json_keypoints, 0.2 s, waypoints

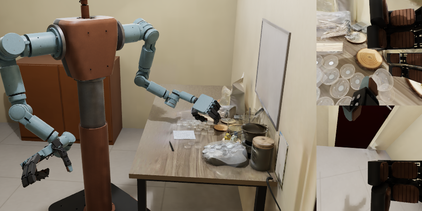R 465 -454 178, 67 23 -70, -21 97 11, 144, tips -79 -43 124, -125 -203 92, -101 -217 86, -14 -82 62, 5 -92 53. L 361 587 71, -7 55 -83, 93 33 13, 37, tips -70 76 105, -76 126 112, -51 131 109, -12 82 61, 8 91 52. Base. Head 49 46. Camera 1498 -897 840, -69 64 -34, 68 73 0
{"right": {"points": [383.7, -481.4, 261.9, 482.4, -533.3, 168.4, 447.0, -373.8, 187.1], "thumb": [-78.8, -42.7, 123.6], "index": [-125.0, -203.1, 92.3], "middle": [-100.6, -217.1, 85.9], "ring": [-14.2, -81.7, 61.8], "little": [5.5, -91.7, 52.7]}, "left": {"points": [369.7, 521.6, 170.9, 387.3, 596.5, 74.5, 334.3, 577.7, 66.9], "thumb": [-70.5, 76.2, 105.3], "index": [-76.5, 125.9, 112.3], "middle": [-51.2, 130.7, 109.4], "ring": [-12.0, 82.2, 60.6], "little": [8.3, 91.4, 52.2]}, "base": [0.0, 0.0, 0.000], "head": [0.848, 0.799]}

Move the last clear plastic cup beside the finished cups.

{"right": {"points": [383.6, -480.7, 261.5, 482.1, -532.8, 167.8, 446.8, -373.0, 186.6], "thumb": [-78.7, -42.7, 123.6], "index": [-125.5, -203.8, 91.5]}, "left": {"points": [367.0, 524.9, 138.0, 384.3, 599.7, 41.8, 332.7, 581.3, 34.1], "thumb": [-70.7, 76.2, 105.3], "index": [-76.8, 126.5, 112.5], "ring": [-12.1, 82.3, 61.0], "little": [8.3, 91.6, 52.8]}, "base": [0.0, 0.0, -0.001], "head": [0.846, 0.799]}
